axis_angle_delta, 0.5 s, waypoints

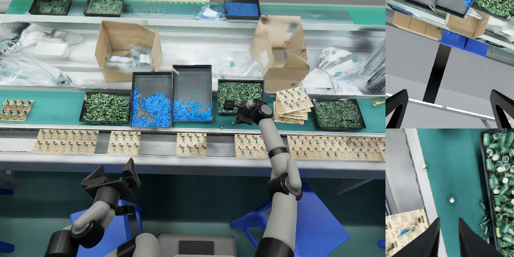R 624 -164 54, 8 27 -96, 98 -20 2, 20. L 277 255 380, 93 3 -37, -15 94 -30, 89. Camera 42 46 1064, 47 0 -88, 3 -100 2

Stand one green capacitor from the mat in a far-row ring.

right position: 0.9 1.3 -0.7; rotation: 0.88 -0.03 -0.48 6.2; gripper: 2.0
left gripper: 9.0
